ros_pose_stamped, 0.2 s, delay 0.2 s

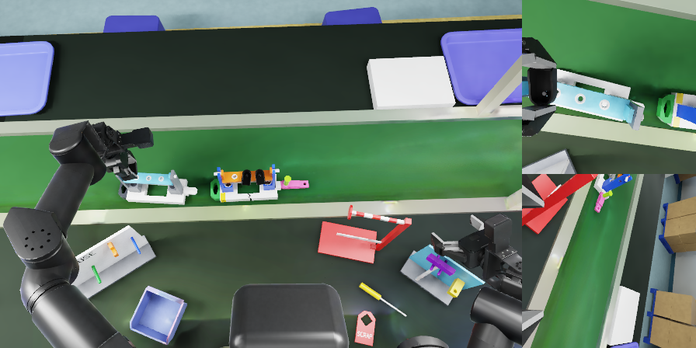R 354 -427 252, 75 33 -57, 40 -92 -1, 107. L 543 424 161, 2 -15 -99, -98 -19 1, 45. Camera 76 23 1252, 38 2 -92, 1 -100 -2
right_pose: {position: {x: 0.3541, y: -0.4267, z: 0.2519}, orientation: {x: -0.869, y: -0.179, z: -0.450, w: 0.100}}
right_gripper: {position: 0.1066}
left_pose: {position: {x: 0.5429, y: 0.4242, z: 0.1612}, orientation: {x: 0.770, y: -0.634, z: 0.057, w: 0.053}}
left_gripper: {position: 0.0447}

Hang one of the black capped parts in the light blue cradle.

left_pose: {position: {x: 0.5415, y: 0.4242, z: 0.1554}, orientation: {x: 0.771, y: -0.632, z: 0.057, w: 0.054}}
left_gripper: {position: 0.0000}
